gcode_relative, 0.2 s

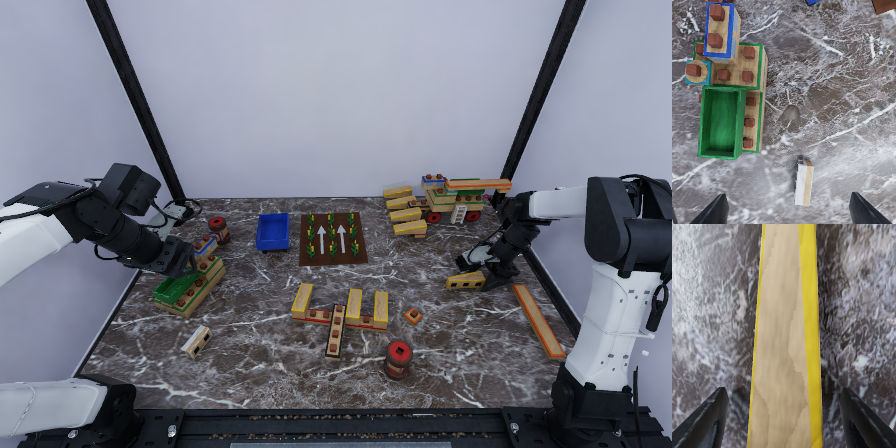R 345 -367 17, -4 33 -94, 99 14 0, 63. L 239 331 200, 39 -11 -91, -26 -97 0, 72. Camera -179 3 660, 76 1 -65, 0 -100 -1

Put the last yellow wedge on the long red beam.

T1 G91 G1 X0.0 Y0.0 Z0.0 A0.0 B0.0 C0.0 S63.7
T2 G91 G1 X0.0 Y0.0 Z0.0 A0.0 B0.0 C0.0 S72.2
